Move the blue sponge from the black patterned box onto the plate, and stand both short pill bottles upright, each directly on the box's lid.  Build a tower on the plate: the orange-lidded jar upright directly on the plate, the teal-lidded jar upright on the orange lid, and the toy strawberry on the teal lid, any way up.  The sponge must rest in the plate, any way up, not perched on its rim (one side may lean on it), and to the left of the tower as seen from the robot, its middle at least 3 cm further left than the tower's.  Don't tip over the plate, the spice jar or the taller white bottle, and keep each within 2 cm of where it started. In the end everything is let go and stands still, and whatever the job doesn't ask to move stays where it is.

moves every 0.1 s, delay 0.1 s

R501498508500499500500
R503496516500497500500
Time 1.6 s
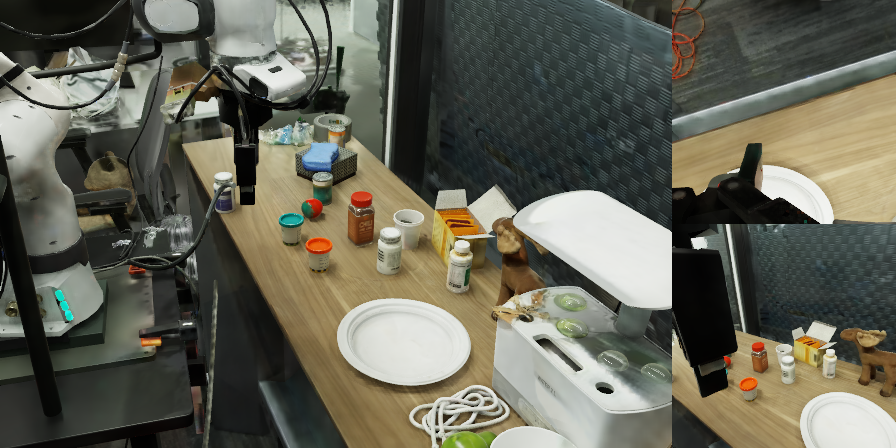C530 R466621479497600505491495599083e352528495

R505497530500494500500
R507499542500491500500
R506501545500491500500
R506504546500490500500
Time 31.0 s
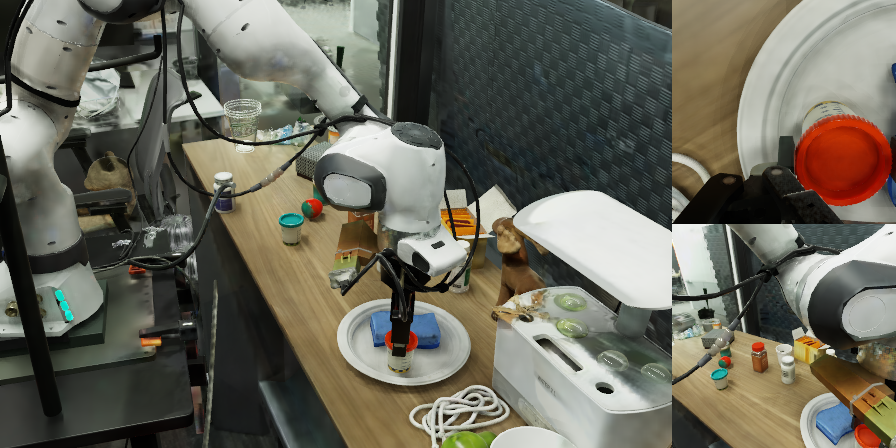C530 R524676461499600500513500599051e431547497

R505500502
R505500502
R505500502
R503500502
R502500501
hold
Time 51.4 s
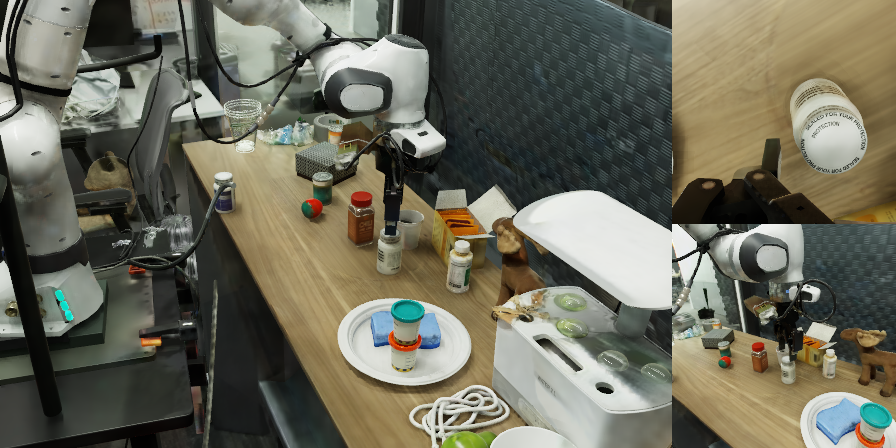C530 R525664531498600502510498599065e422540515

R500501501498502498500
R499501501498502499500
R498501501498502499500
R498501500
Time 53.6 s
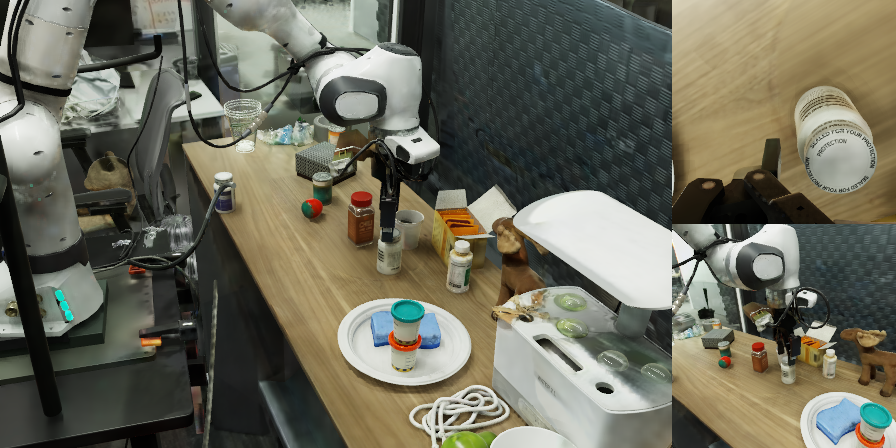C530 R524668531500600500512500599065e423541516

R504507501
R504506501
R504506501
R504506501501500500460
R504505501501500500460
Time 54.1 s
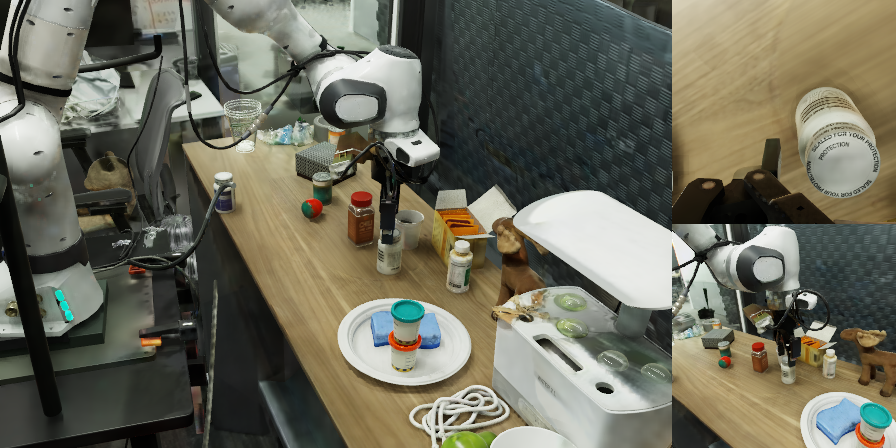C530 R524669531500600500512500599062e423541516

R503503501501500500460
R503500501501500500467
R503498501501500500477
R502498501501500501480
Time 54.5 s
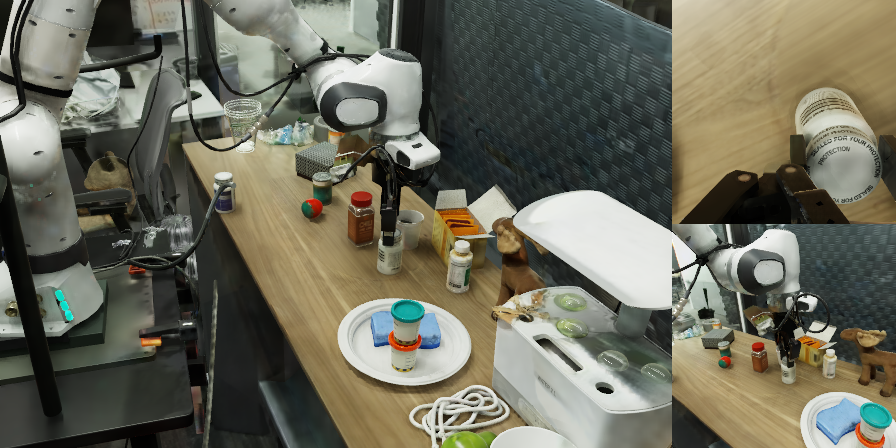C530 R525670531500600500513500599040e424542517

R501490500501500501480
R499482500500499501480
R497464502
R493448504
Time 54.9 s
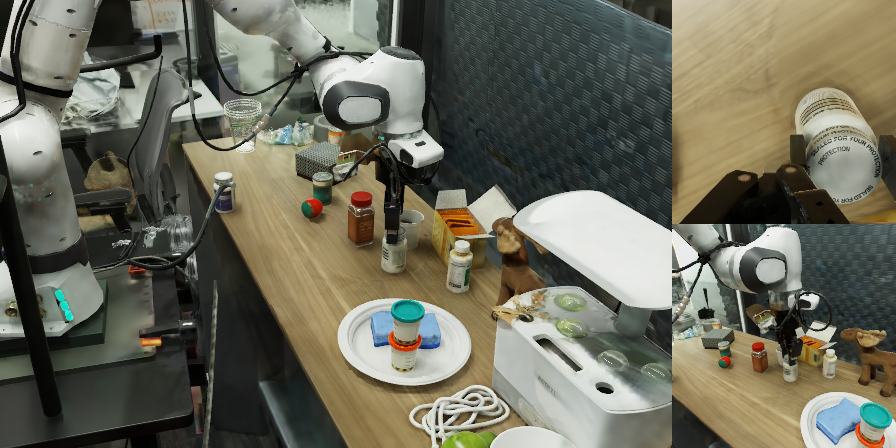C530 R527668531501600500513499599040e423541516

R488433513
R484424521
R479428535
R476435545
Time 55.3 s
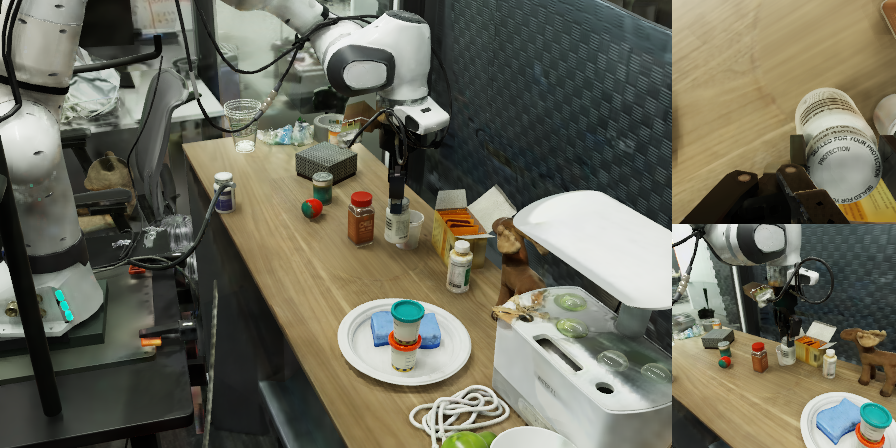C530 R527649537501600503511497599040e418537515

R475452548497502501490
R477467545497502501490
R479477540496502502490
R483485524496502502490
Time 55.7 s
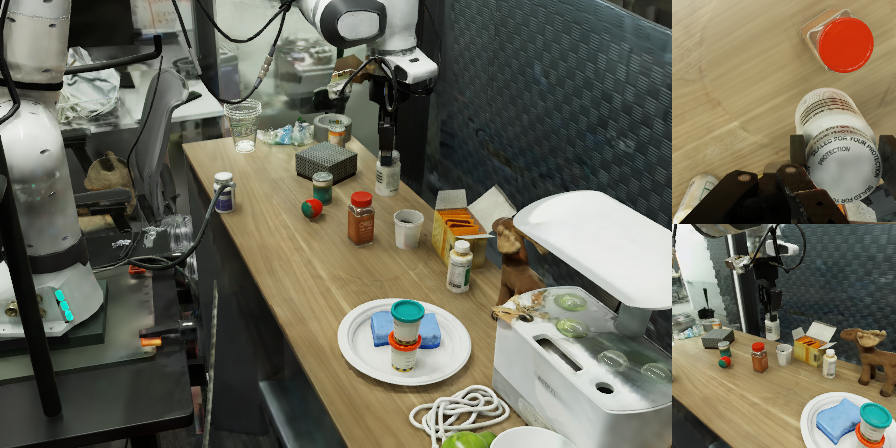C530 R522637554501600504510496599040e412534517

R485488524496503502490
R485489527496503501490
R484488534496502501490
R486491527496502501490
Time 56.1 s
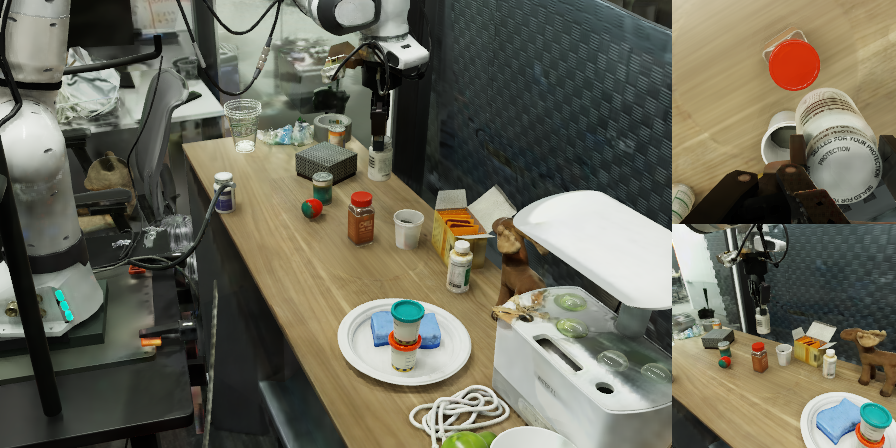C530 R519634564501600504511496599040e411534519

R486493529496502501490
R487496531495502501490
R487497536495503501490
R490498528495503501490
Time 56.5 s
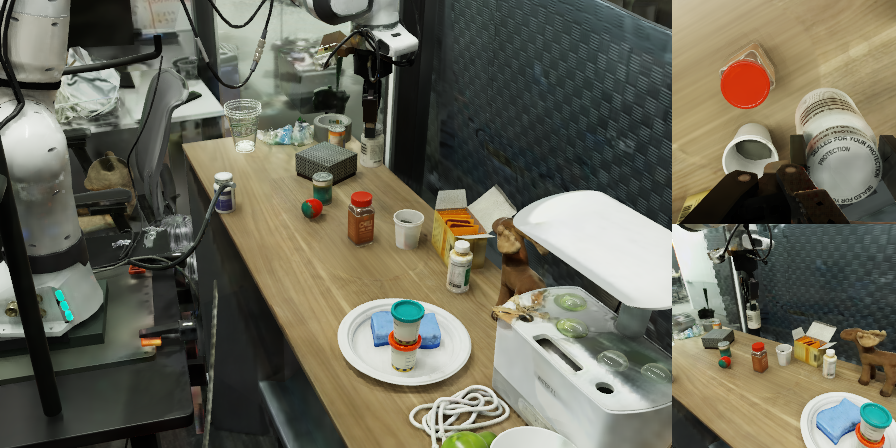C530 R515632575500600504510496599040e411535521

R490500530495502501490
R490502531496502501490
R489503536496502500490
R491502528495502500490
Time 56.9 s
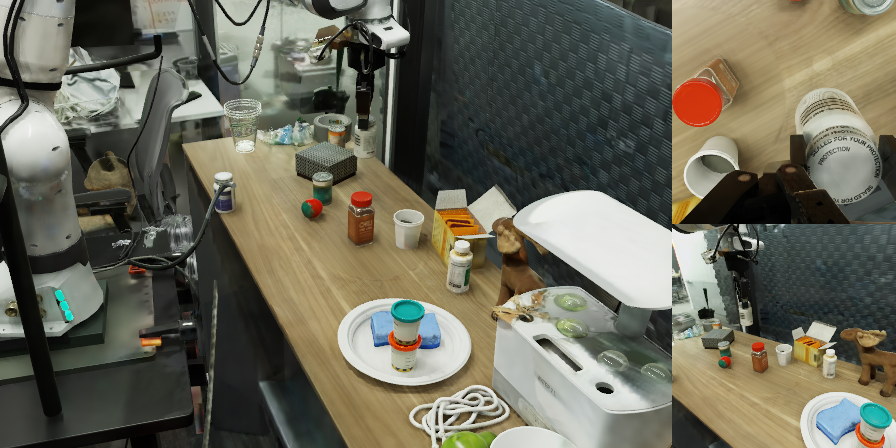C530 R513633586500600504510496599040e412536525

R491503530495503500490
R491504532495503500490
R490506537496503500490
R491505527495502500490
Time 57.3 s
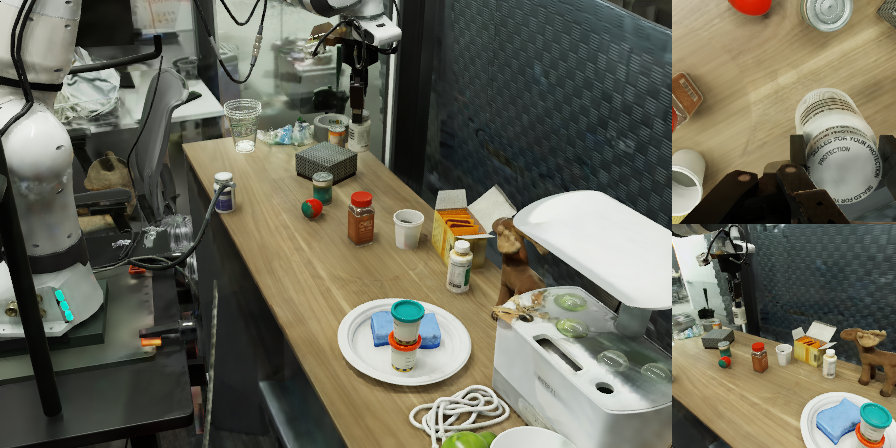C530 R510634598500600504511496599040e413539529

R491507529495502500490
R491508531495502500490
R490509536496502500490
R492507528495502500490
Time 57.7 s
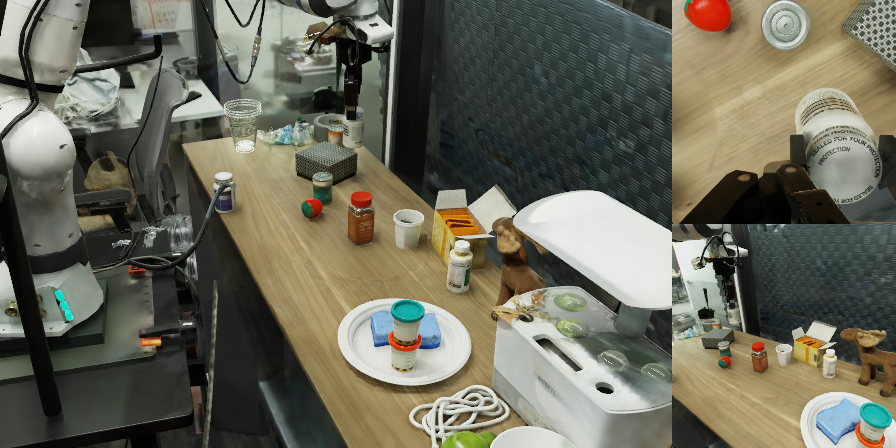C530 R507637608500600504510496599040e415542533

R492509529495503500490
R493511531495503500490
R492513536495503500490
R493510527495502499490
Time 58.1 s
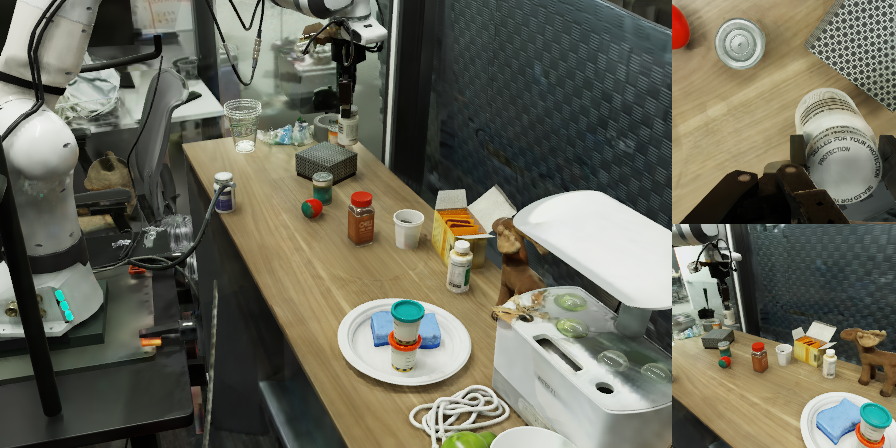C530 R505640619499600504511496599040e417546538

R493513527495502499490
R494514525495502499490
R494514524496502499490
R495512519496502499490
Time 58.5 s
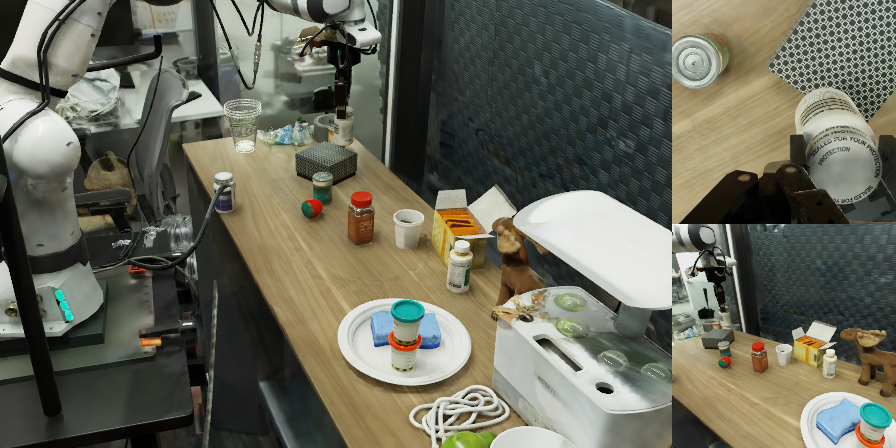C530 R502645628499600504511496599040e419550543

R497512514496502499490
R498511509496502499490
R499511506496502499490
R498509505496502498490
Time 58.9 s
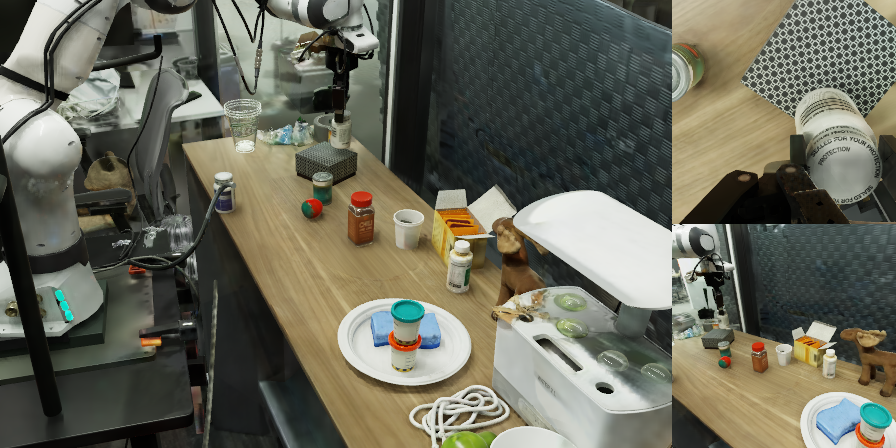C530 R502649632498600504510496599040e420554546

R498508504496502498490
R498505503496502498490
R499505502496502498490
R499506501496502498490
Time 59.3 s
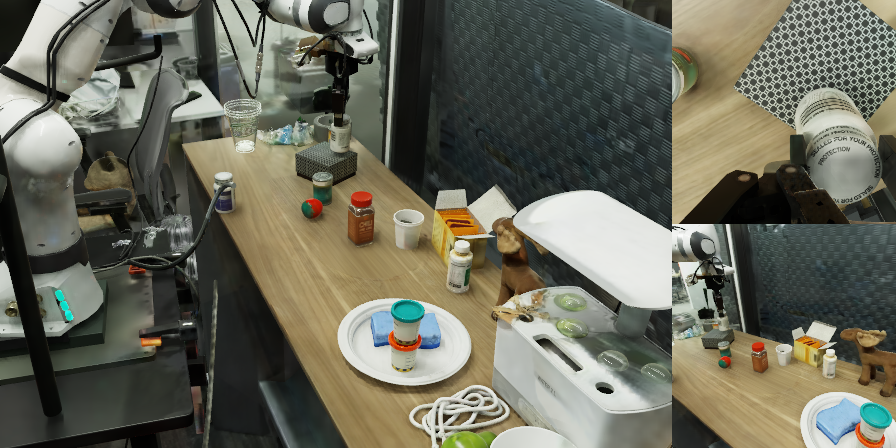C530 R501652633498600503511497599040e421555548

R499508500496502497490
R499506500497502497490
R499503500497502497490
R499501500497502497490
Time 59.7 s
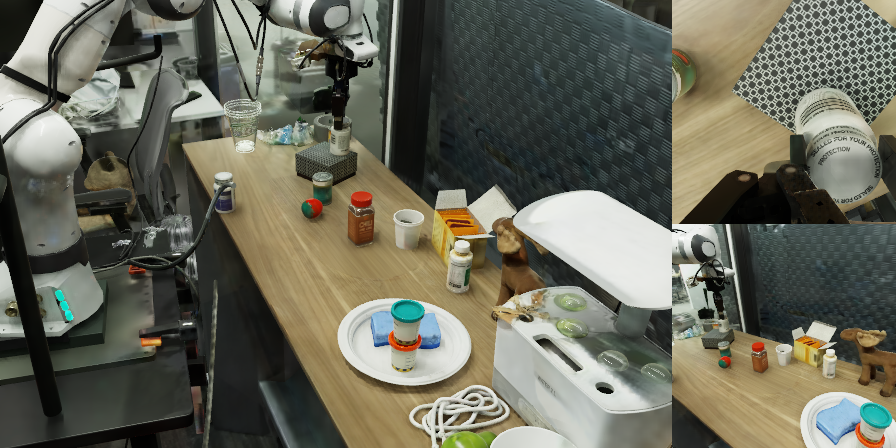C530 R501654633497600503511498599040e422556548

R499500500497502497490
R499500500497502497490
R500500504497502497490
R500499508498502498490
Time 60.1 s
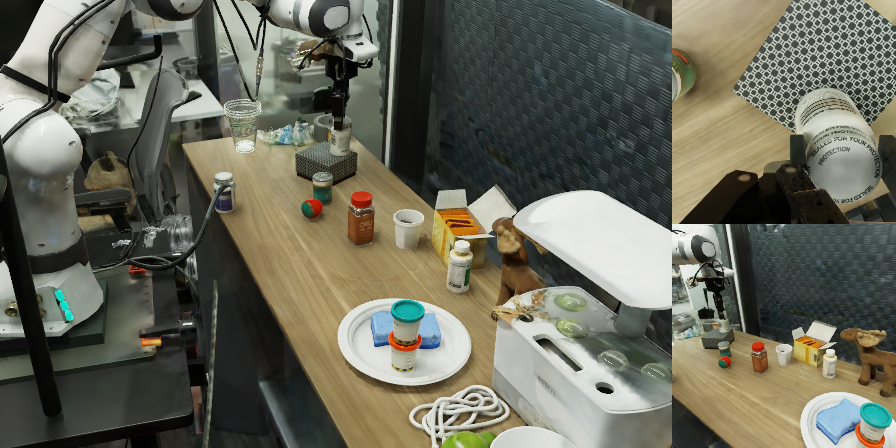C530 R501654633498600502512499599040e422556549

R501502507
R502504504
R502505500498501499524
R502503499498500499524
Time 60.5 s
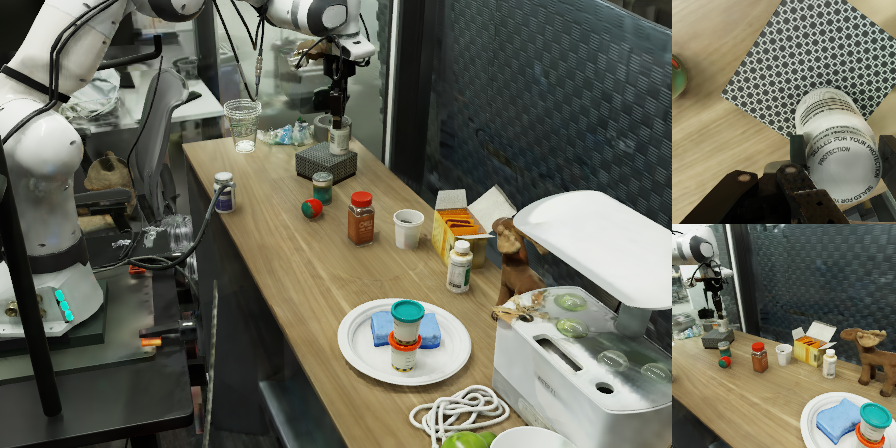C530 R501654635499600502512499599040e421557549

R502501499498500499524
R502500499499500499515
R501500499499501499507
hold
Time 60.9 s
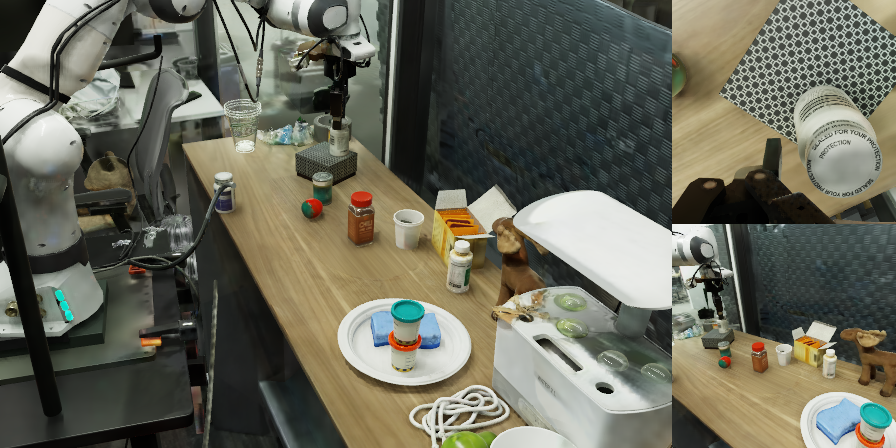C530 R501654635499600501512499599064e422558550

R500492497
R498484496
R489473483
R479465469
